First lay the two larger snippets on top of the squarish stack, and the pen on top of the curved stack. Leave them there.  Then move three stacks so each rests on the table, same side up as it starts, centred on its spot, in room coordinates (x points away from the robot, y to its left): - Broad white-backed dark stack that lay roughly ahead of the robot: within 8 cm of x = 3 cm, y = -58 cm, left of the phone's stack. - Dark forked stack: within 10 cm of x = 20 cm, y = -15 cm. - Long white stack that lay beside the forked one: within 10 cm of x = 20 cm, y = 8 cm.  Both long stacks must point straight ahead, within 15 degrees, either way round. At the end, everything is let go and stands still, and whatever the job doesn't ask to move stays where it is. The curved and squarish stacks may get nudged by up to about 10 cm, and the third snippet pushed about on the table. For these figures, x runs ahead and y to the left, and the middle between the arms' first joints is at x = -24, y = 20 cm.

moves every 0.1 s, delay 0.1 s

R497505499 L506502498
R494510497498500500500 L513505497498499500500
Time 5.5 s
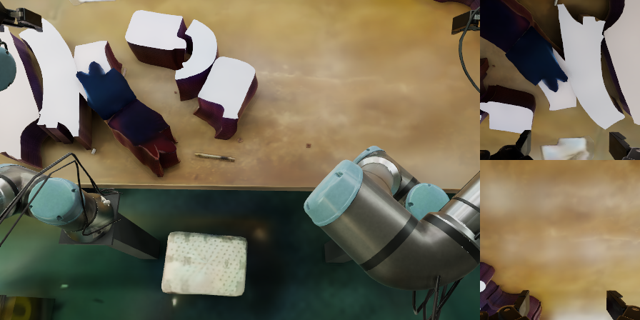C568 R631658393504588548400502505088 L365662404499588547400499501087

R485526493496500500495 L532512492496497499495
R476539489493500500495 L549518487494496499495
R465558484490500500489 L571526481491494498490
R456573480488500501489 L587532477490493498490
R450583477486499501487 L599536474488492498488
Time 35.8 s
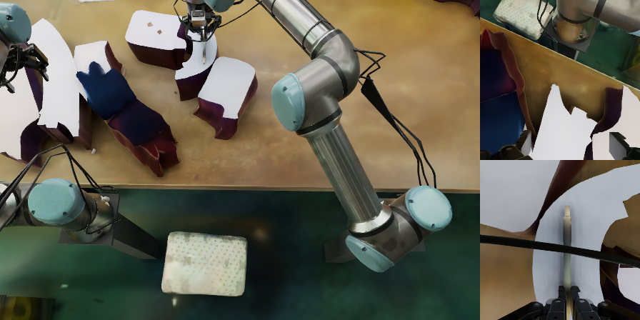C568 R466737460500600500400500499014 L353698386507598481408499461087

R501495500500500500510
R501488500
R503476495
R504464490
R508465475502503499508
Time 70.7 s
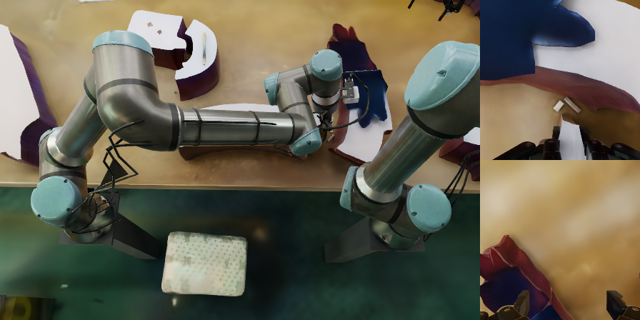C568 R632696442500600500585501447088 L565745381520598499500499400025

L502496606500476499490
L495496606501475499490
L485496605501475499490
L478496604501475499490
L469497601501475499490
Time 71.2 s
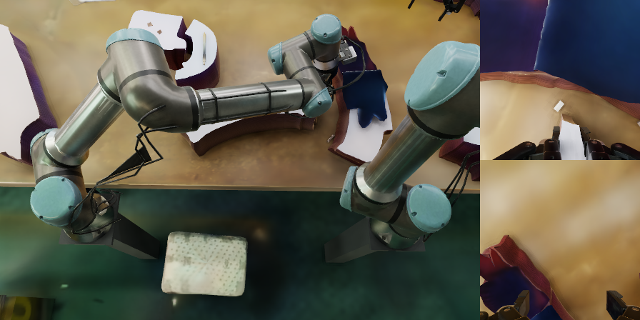C568 R632696442500600500585501447088 L566745412519598504525499403025

L463497599500475499490
L456497595500475499490
L451497591500476499490
L449498581500477500490
L449500572501479500490
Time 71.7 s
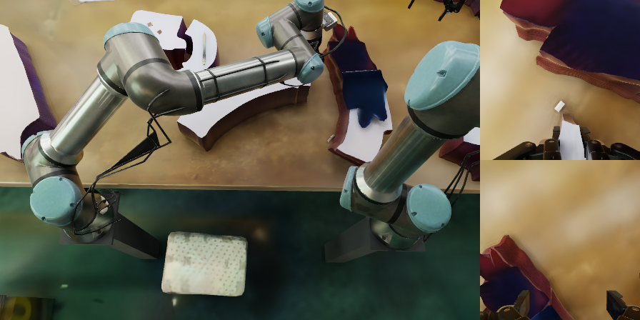C568 R632696442500600500585501447088 L554745444518598510551499414024

L454501559501482500490
L459502549501485500490
L469503536501489499490
L477503527501492499490
L486502518501495499490
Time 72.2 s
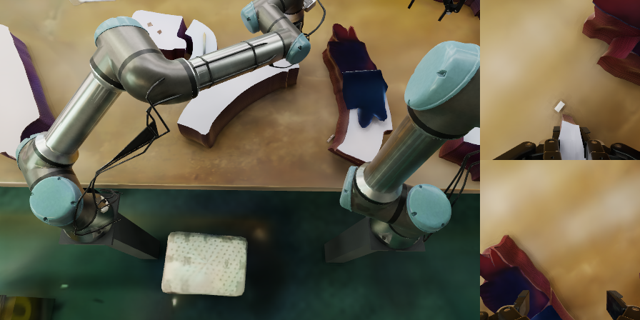C568 R632696442500600500585501447088 L543746458515598513564500423024

L492501511500497499490
L496500507
L498500504
L499499503
L499499502
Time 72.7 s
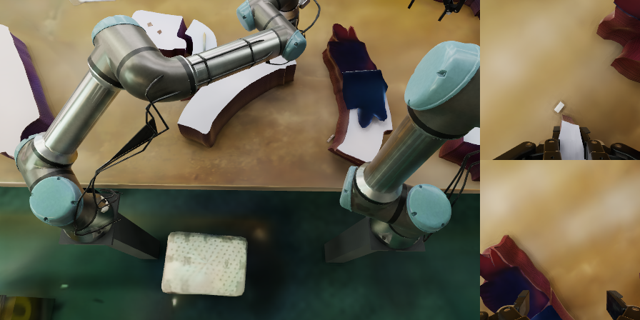C568 R632696442500600500585501447088 L541747462516598513566499425024

L500498502
L500498501
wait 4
L501500500501500500526
L501501500500500500526
L500501500500500500526
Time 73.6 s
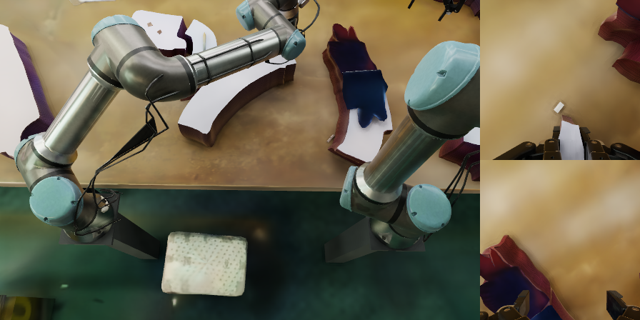C568 R632696442500600500585501447088 L540747462516598513567499426024

L500501499500500501526
L499496498500500501522
L497490497500500501508
L495474494
L492458492
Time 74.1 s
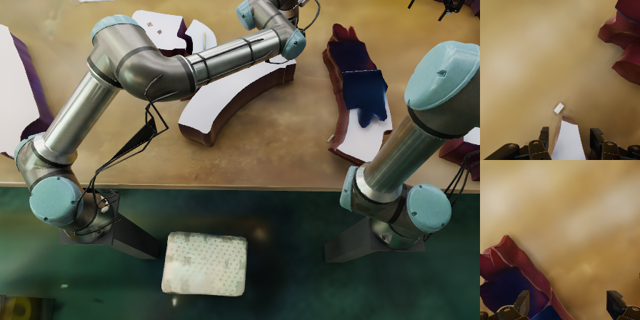C568 R632696442500600500585501447088 L541745462516598514567499426050

L487453488
L483451484499501501500
L473461477499507501495
L465471471499512501495
L451483460499520501490
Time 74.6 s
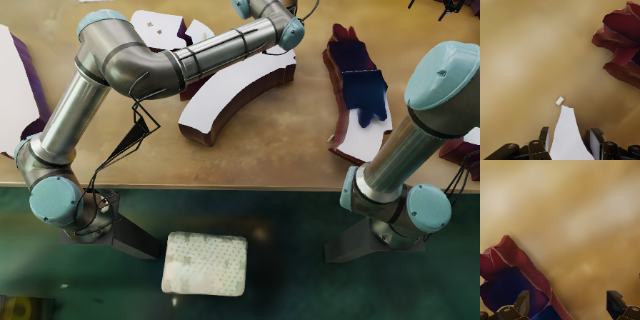C568 R632696442500600500585501447088 L537732459516598514566500425050

L439492453499525501490
L429498446500529501488
L422501441500531501489
L419503438500532500487
L417504436499533500489
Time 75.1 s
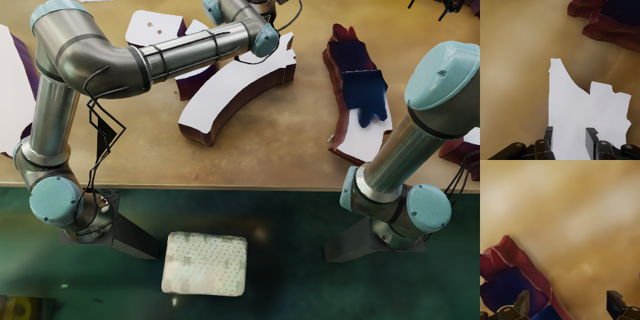C568 R632696442500600500585501447088 L519728446519598509544500410039

L416504436499533500487
L416505435499533501489
L416505435499533501487
L416505435500533501489
L416505436500533501487
